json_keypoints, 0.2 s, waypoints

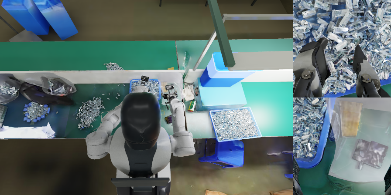R 457 -230 189, 80 15 -59, 17 -99 -2, 121. L 514 -28 139, 49 -15 -86, -27 -96 0, 31. Camera -45 -31 1319, 37 0 -93, -1 -100 0
{"right": {"points": [361.4, -247.7, 259.6, 444.9, -160.5, 190.5, 468.8, -299.1, 187.7]}, "left": {"points": [454.5, -10.9, 242.2, 506.8, -53.1, 139.5, 521.0, -3.6, 139.3]}}

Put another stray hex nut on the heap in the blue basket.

{"left": {"points": [454.4, -9.5, 250.2, 506.5, -52.5, 147.4, 521.3, -0.2, 147.4]}}
